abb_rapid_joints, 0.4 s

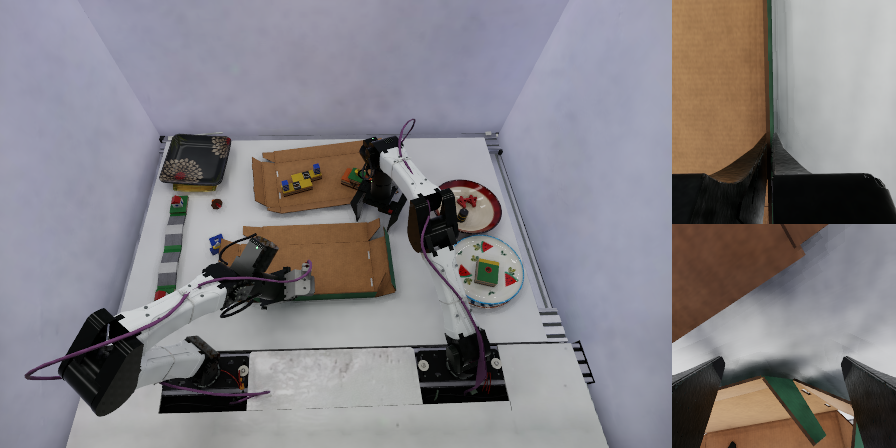R joints 19 150 138 -85 -2 46, 410 -130 15, -14 -1 -99, -45 -89 7, 92. L joints -38 69 32 -24 26 46, 171 109 45, 9 -62 -78, -99 -2 -10, 2. Camera -158 4 953, 51 -2 -86, -3 -100 1
T_ROB_R: MoveAbsJ [19.1,150.5,137.6,-84.8,-2.4,46.0], vmax, fine, tool0;
T_ROB_R: g_MoveTo 91.9;
T_ROB_L: MoveAbsJ [-38.3,68.5,32.5,-23.8,25.8,46.3], vmax, fine, tool0;
T_ROB_L: g_MoveTo 2.5;

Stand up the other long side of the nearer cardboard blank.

T_ROB_R: MoveAbsJ [19.5,144.7,127.1,-80.6,-2.0,45.5], vmax, fine, tool0;
T_ROB_R: g_MoveTo 92.1;
T_ROB_L: g_MoveTo 0.0;
